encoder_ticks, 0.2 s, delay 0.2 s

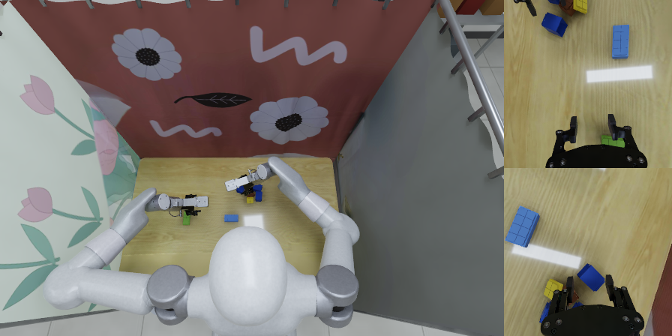R joints 51 17 -61 -76 -15 18 70, 450 54 91, 3 47 -88, 89 39 23, 46. L joints -61 79 86 -110 -22 17 -42, 361 252 105, 23 -41 -88, -97 -9 -21, 45. Camera 13 -3 1288, 41 1 -91, 0 -100 -1
2627,2241,1356,1185,1883,2254,2850,46,1354,2948,3029,792,1795,2244,1567,45

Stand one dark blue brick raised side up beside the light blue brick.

2806,2121,1166,1338,1874,2086,2941,47,1362,2886,2992,914,1513,2349,1546,45
